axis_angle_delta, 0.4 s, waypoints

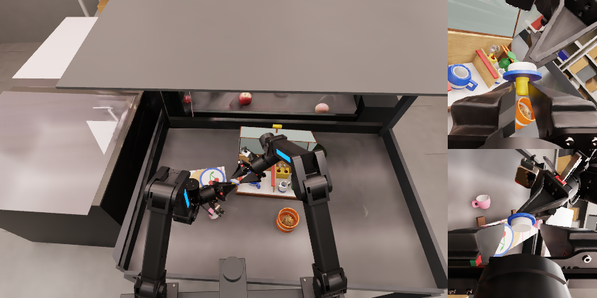R 404 -20 305, -20 77 -61, -6 62 79, 55. L 386 4 286, 41 -89 -21, -64 -44 63, 15. Camera -84 30 1219, 57 0 -82, -3 -100 -2

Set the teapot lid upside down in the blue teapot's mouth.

right position: 0.0 0.6 -0.5; rotation: 0.03 0.18 -0.98 0.5; gripper: 5.1
left position: 0.0 0.0 0.0; rotation: -0.37 -0.84 0.40 0.1; gripper: 0.0
